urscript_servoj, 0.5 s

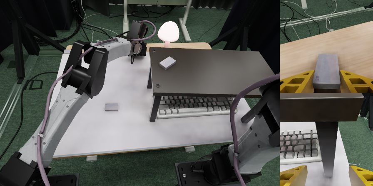R joints -96 78 36 -49 -65 -91, 132 -451 123, 91 -9 -41, -9 -100 0, 50. L joints -31 162 138 -16 -10 -11, 616 -90 10, 74 -24 -63, -29 -96 3, 27. Camera -86 13 558, 60 -12 -79, -11 -99 6
servoj([-1.6736, 1.3642, 0.6266, -0.8494, -1.1369, -1.5894]) # right
rq_move(119) # right
servoj([-0.5478, 2.8326, 2.4076, -0.2722, -0.1761, -0.1857]) # left
rq_move(181) # left

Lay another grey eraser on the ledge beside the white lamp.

servoj([-0.5453, 2.8419, 2.4248, -0.2610, -0.2073, -0.1725]) # left
rq_move(255) # left
